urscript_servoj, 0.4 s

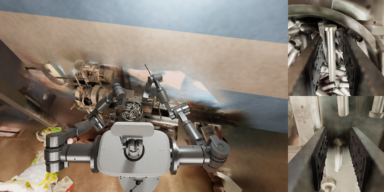R joints 159 -105 -111 -39 22 102 125, 565 -32 206, 4 17 -99, -99 13 -1, 20. L joints -123 -100 139 -98 -27 120 -152, 463 127 235, 0 -11 -99, 100 -3 0, 18. Camera -126 -36 1414, 51 0 -86, 2 -100 1
servoj([2.7720, -1.8302, -1.9308, -0.6851, 0.3923, 1.7728, 2.1857]) # right
rq_move(201) # right
servoj([-2.1542, -1.7515, 2.4276, -1.7152, -0.4681, 2.0983, -2.6444]) # left
rq_move(205) # left

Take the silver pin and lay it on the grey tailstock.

servoj([2.7813, -1.8280, -1.9238, -0.7136, 0.3950, 1.8112, 2.1960]) # right
rq_move(206) # right
servoj([-2.1403, -1.7596, 2.4211, -1.7134, -0.4482, 2.0996, -2.6331]) # left
rq_move(255) # left
